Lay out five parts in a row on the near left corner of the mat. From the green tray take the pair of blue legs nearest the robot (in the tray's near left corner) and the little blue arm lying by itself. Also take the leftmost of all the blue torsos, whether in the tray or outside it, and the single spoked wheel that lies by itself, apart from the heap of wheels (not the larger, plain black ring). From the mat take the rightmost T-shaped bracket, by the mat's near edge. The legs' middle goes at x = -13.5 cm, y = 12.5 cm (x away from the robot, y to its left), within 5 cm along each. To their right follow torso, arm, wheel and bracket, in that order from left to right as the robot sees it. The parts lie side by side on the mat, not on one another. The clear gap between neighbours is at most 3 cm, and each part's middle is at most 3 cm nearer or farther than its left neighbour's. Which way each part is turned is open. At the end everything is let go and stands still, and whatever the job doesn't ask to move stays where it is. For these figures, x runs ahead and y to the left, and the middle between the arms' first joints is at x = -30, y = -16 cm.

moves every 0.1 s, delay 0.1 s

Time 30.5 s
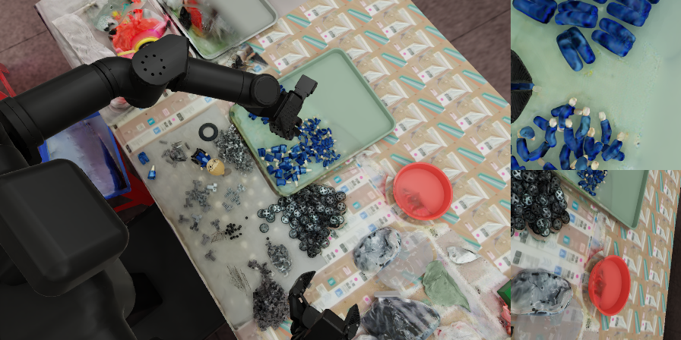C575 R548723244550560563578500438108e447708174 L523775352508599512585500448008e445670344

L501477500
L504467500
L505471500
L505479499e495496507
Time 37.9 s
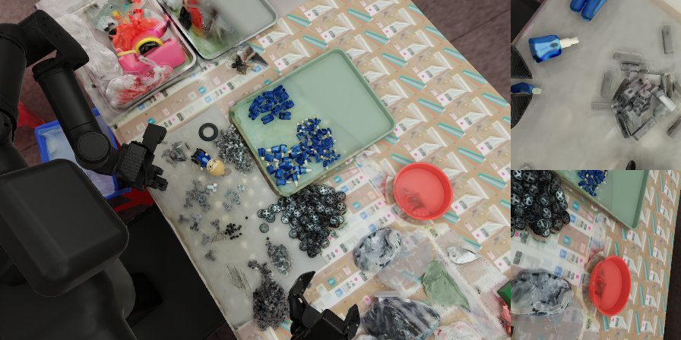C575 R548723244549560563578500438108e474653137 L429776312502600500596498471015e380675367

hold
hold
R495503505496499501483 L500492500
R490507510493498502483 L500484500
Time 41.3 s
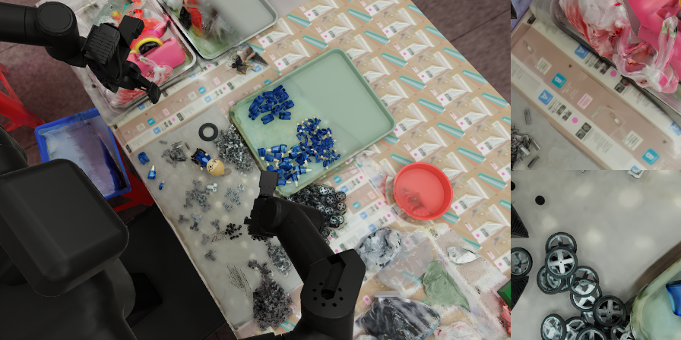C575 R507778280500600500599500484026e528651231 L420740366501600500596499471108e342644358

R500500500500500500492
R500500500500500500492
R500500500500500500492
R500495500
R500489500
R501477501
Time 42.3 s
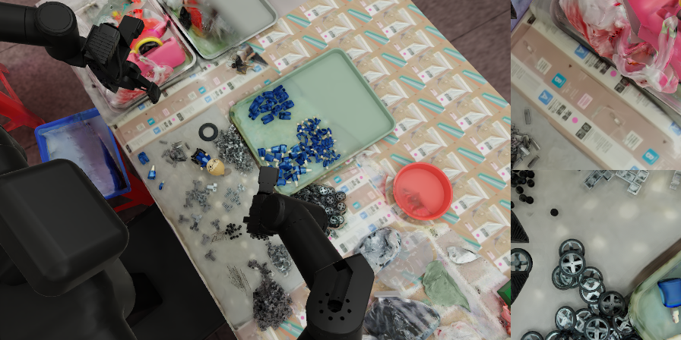C575 R506767280500600500599500484026e529645228 L420740366501600500596499471108e342644358

R502496501
R502498500
R502499500
R502499500
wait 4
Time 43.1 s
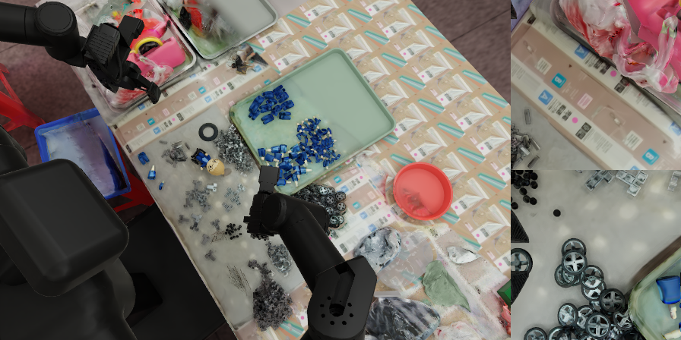C575 R507765280500600500599500484027e529643228 L420740366501600500596499471108e342644358

hold
R497494502
R494488503500499500490
R479484508501497501490
R465483513502496502490
R448486519504494503490
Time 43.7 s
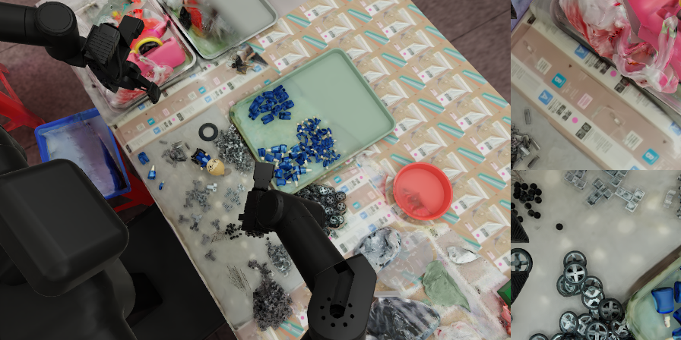C575 R499760283499600501599502486027e529642230 L420740366501600500596499471108e342644358

R439489522505493502490
R432495521504492503490
R431499520504492504490
R432504520504492504490
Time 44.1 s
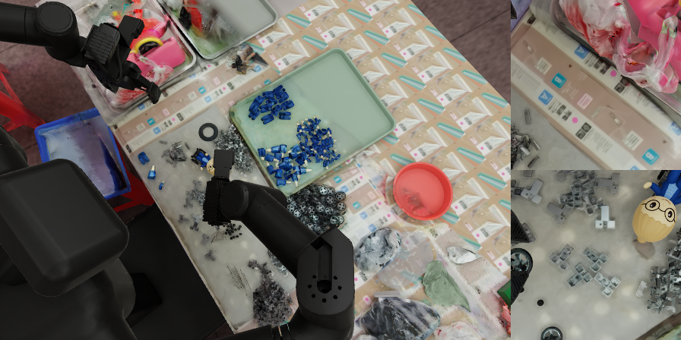C575 R475757292495600508600505496027e524645240 L420740366501600500596499471108e342644358

R432506520504492503490
R435510519504493503490
R440513518504494503490e476540524
R449517514503495502490e476544517
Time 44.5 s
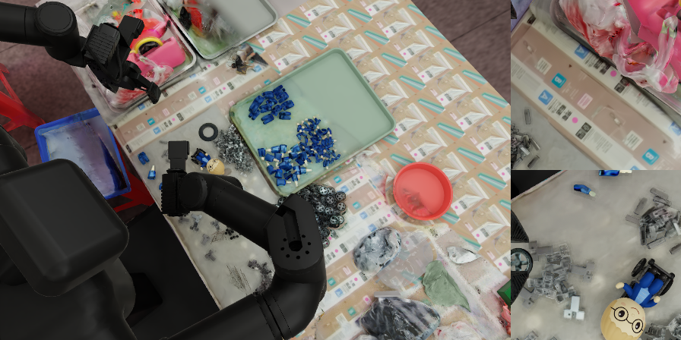C575 R453759300492599513600507505027e517653252 L420740366501600500596499471108e342644358

R451520511502496503490
R465524508501497502490
R477528505501498501490e482535501
R488527502e487535493
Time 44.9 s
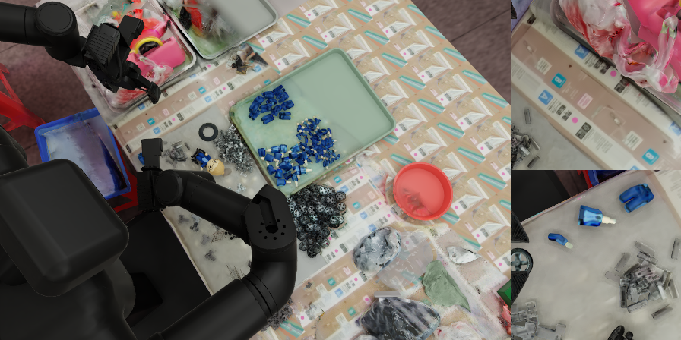C575 R438768305490598516599509511027e508666257 L420740366501600500596499471108e342644358

R489523499
R495515501
R496510500e494518493
R496506499499499501514e496515493
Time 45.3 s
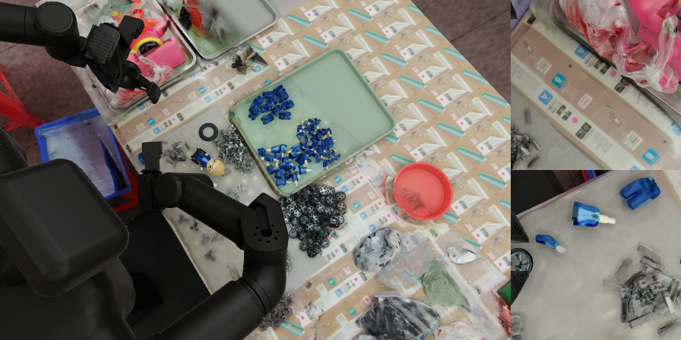C575 R436776306490598517599508512027e505676255 L420740366501600500596499471108e342644358

R496503499499501502509
R498500500500501501506
hold
hold
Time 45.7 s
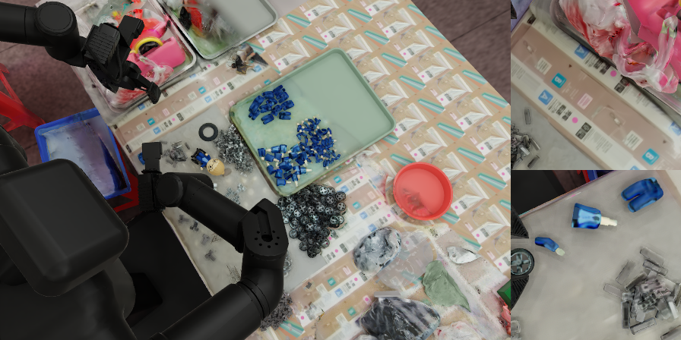C575 R435776306488598516599510511034e504678254 L420740366501600500596499471108e342644358

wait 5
R501493499
R502485498
R508471492500496499500
R513460486500493497500e517488489
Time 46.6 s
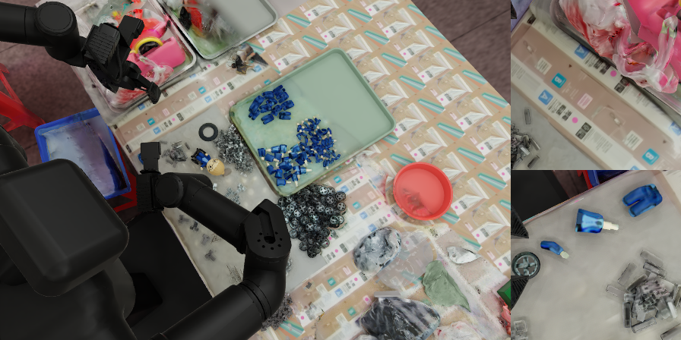C575 R435770303488598515599510513034e507676252 L420740366501600500596499471108e342644358

R526462471499486495500e524483483
R532469456497479495500
R541480448497476493500
R543489446497475493500
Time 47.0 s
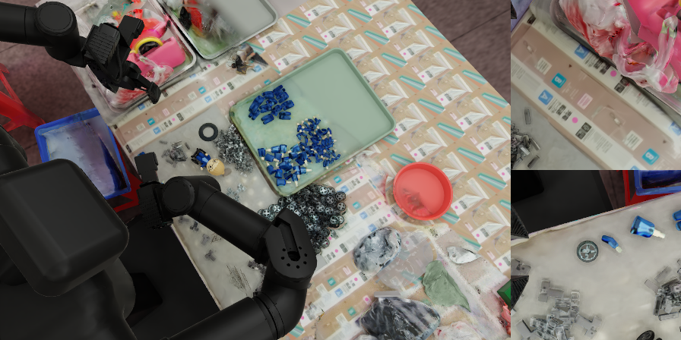C575 R448758287493599509592503540034e516668245 L420740366501600500596499471108e342644358

R543500445495476494500
R541506447495477494500
R532513457496482495500
R522518466496487497500
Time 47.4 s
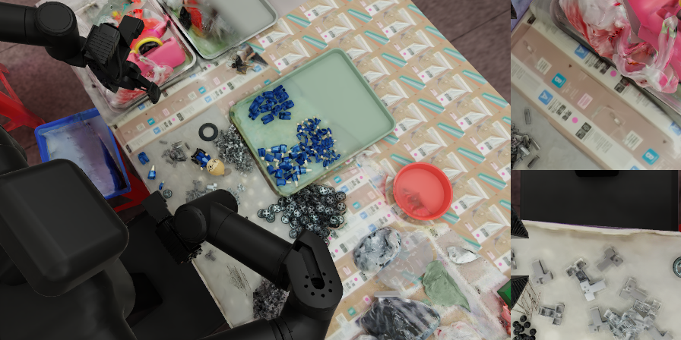C575 R464760267499600503574499567034e523663236 L420740366501600500596499471108e342644358

R511517479497493499500
R504515488498497500500
R501508495e500498501
R500503496e501495503
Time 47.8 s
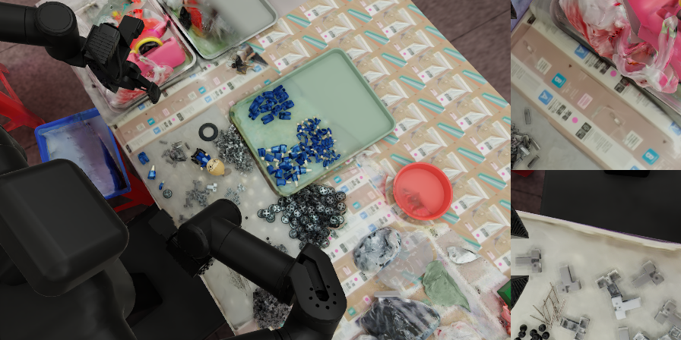C575 R467766261500600500570500572034e524664232 L420740366501600500596499471108e342644358

hold
hold
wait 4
R501507500500500500505
R502514500500499500505
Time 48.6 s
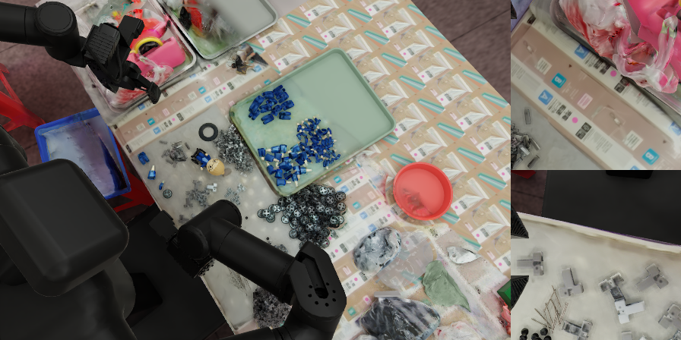C575 R467767261500600500569500572036e524664232 L420740366501600500596499471108e342644358

R501520498
R501523497499499500500
R499520497e497506503
R499516498e497504503
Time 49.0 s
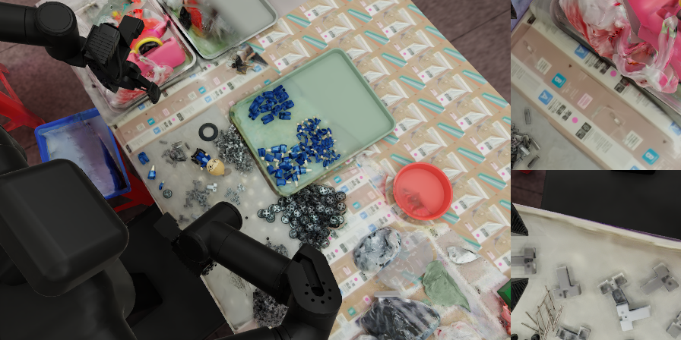C575 R468775261500600500568500573039e523667232 L420740366501600500596499471108e342644358

R500511499
R500508499
R499504500
hold
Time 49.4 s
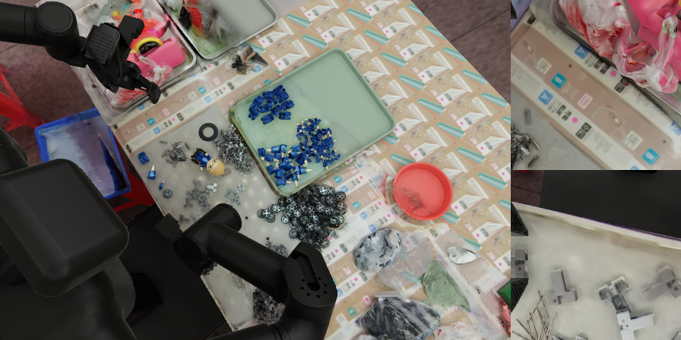C575 R468778261501600499568500573039e522668233 L420740366501600500596499471108e342644358

R499501500501500500477
R499501500501500500477
R499501499500500501484
R501501500500500500492
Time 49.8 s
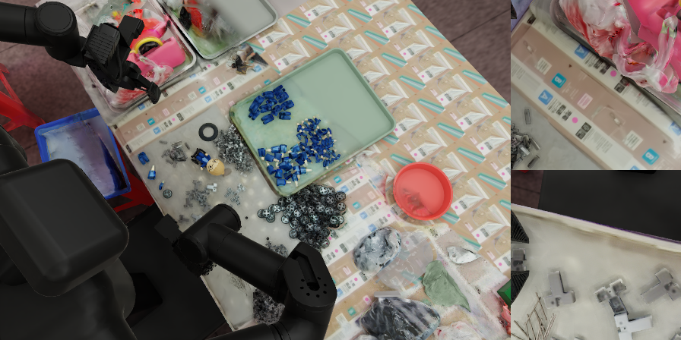C575 R468778261500600500568500574026e522669233 L420740366501600500596499471108e342644358

R501501500500501500492
R501501500500501500492
R501495500
R501490500
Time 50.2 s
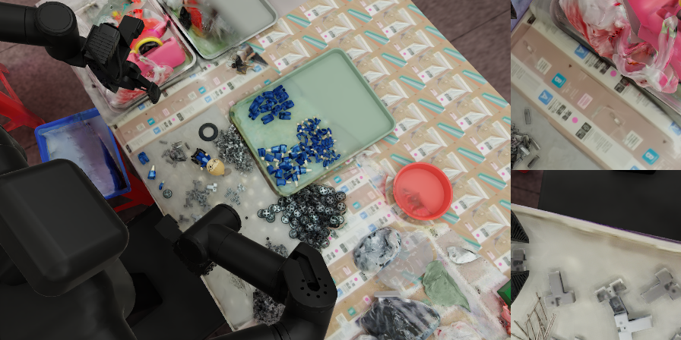C575 R467778260500600499568501573026e523668233 L420740366501600500596499471108e342644358

R502478502
R502469502
R502473504
R502482504
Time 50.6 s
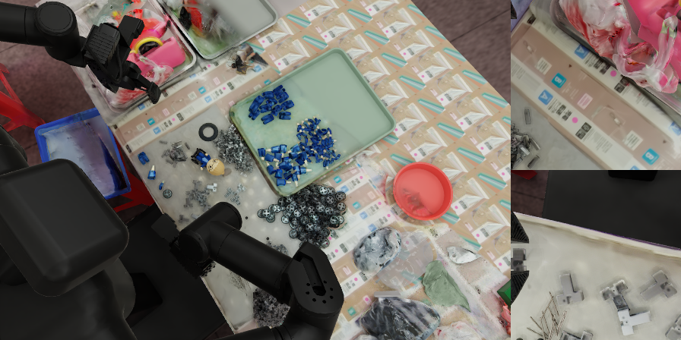C575 R467768260500600499568501573026e524664233 L420740366501600500596499471108e342644358

R502491503e502489504
R502497503e501492504
R502499501
hold
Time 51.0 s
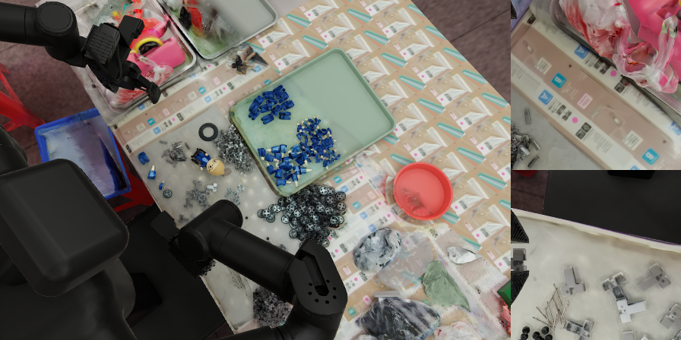C575 R468766261500600500568500573026e525660233 L420740366501600500596499471108e342644358

hold
hold
R498493502
R497486504
R488481519502499501490
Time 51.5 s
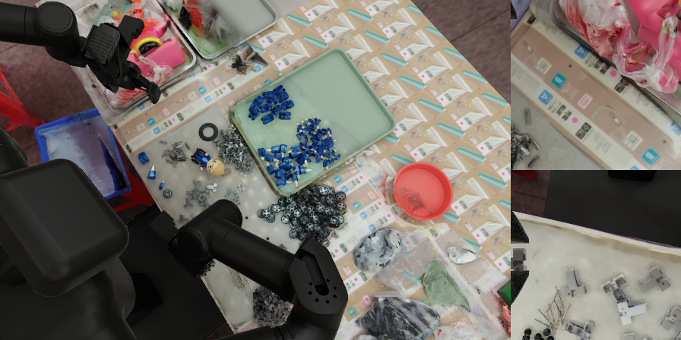C575 R467764261500600499568501573026e525660235 L420740366501600500596499471108e342644358

R479478530504499501490
R469484545505500502490
R462492553505500503490
R461502554506500503490
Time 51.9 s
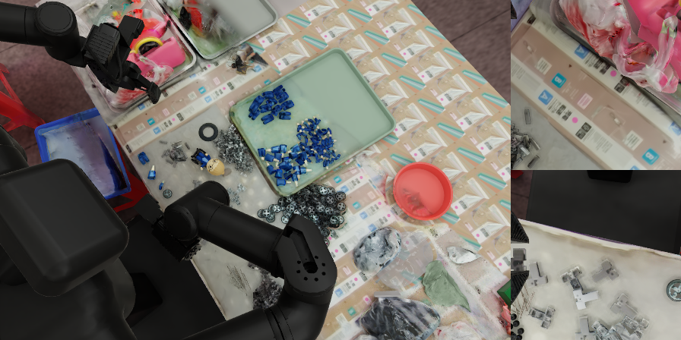C575 R455757277497600504568499573026e519658247 L420740366501600500596499471108e342644358

R461509548505499503490
R467518538503500503490
R471523533503500503490e474539511
R481528520e478549497
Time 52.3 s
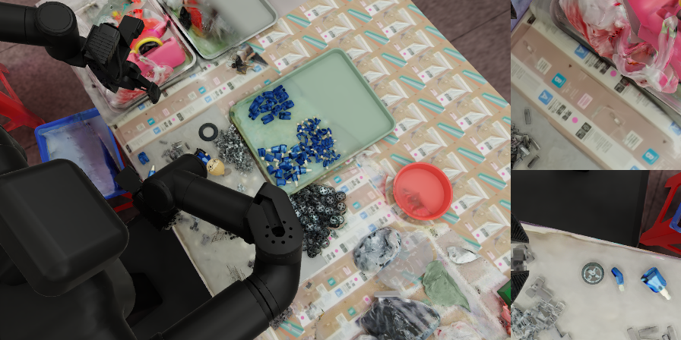C575 R444763295494599511567495574026e509665257 L420740366501600500596499471108e342644358

R482531509500501503490
R489527503
R493522500
R496515500e491519493
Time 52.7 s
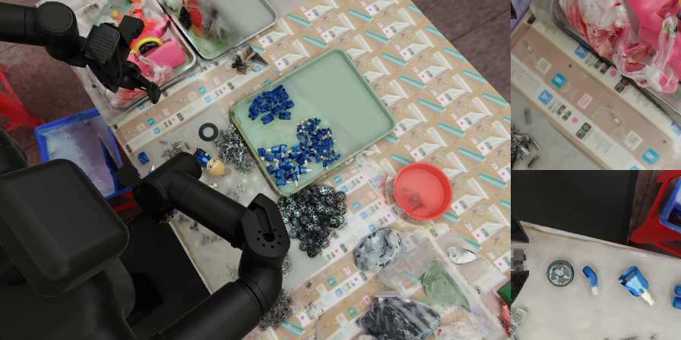C575 R440774298493599512568496573026e503679255 L420740366501600500596499471108e342644358

R496510499e492515495
R497505500499501501514
R500502499499501500509
R500500500500500500506
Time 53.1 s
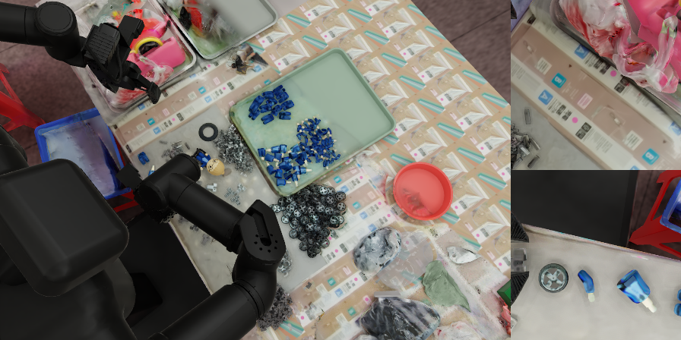C575 R439777298492599511568497573033e501683254 L420740366501600500596499471108e342644358

hold
hold
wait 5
R500493499
R501486498
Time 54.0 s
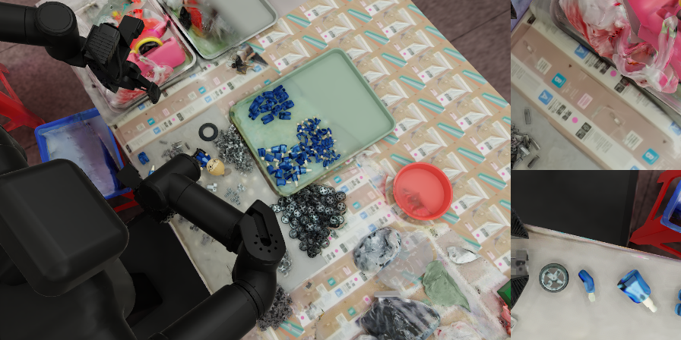C575 R438776297492599511568497573034e502682254 L420740366501600500596499471108e342644358

R505471497500502500509
R509459496500503500509
R522454487500510501540e532468490
R535454476500517501540e544463474
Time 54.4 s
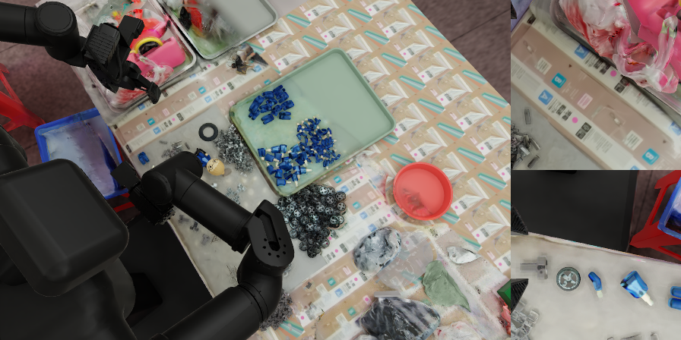C575 R440761293489599510573501568050e508677250 L420740366501600500596499471108e342644358

R546468472499518499540
R540480472499518501538
R528489479499513501528
R518494486500508500517
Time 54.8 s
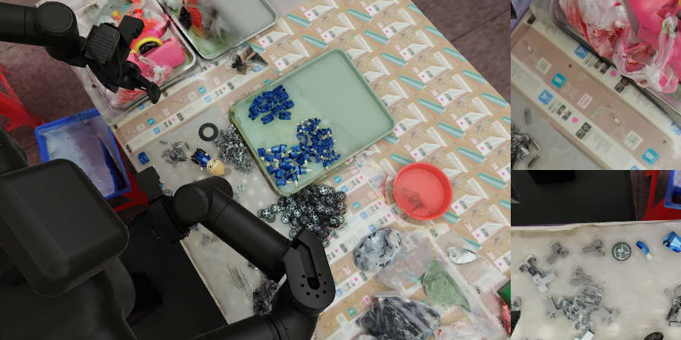C575 R455751282491599510587502549102e520669237 L420740366501600500596499471108e342644358

R508497494500504500507
R504499498
hold
hold
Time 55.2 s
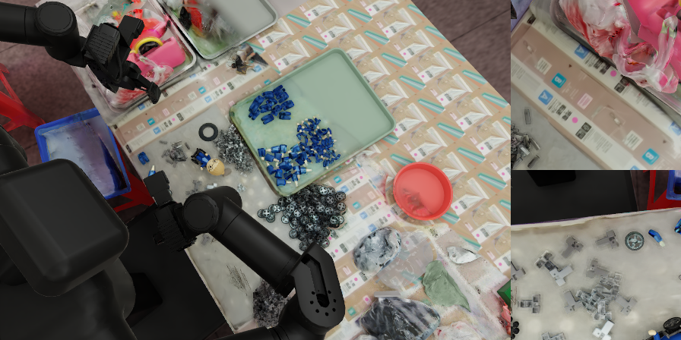C575 R457750281492599511589502546109e522668233 L420740366501600500596499471108e342644358

hold
hold
hold
hold
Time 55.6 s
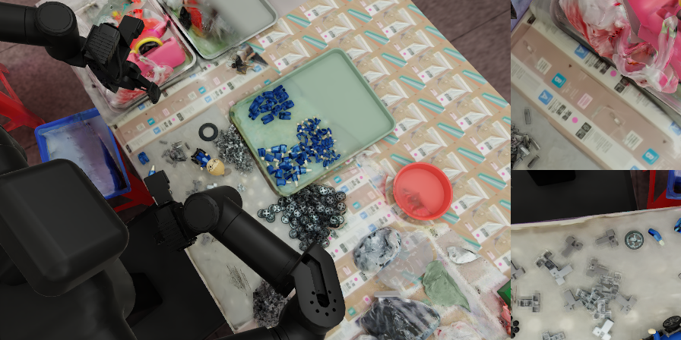C575 R457750281492599511589502546109e523668233 L420740366501600500596499471108e342644358

hold
hold
hold
hold
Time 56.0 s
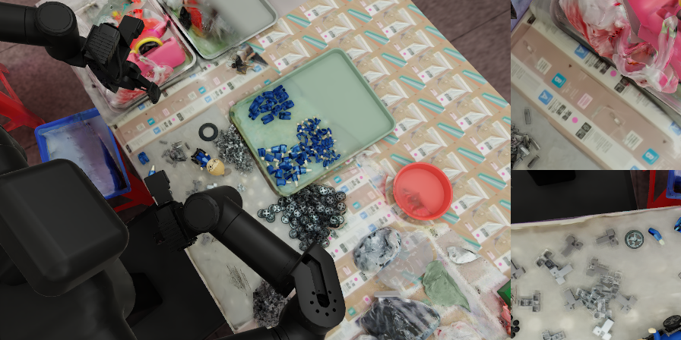C575 R457750281492599511589502546109e523668233 L420740366501600500596499471108e342644358

hold
hold
hold
hold
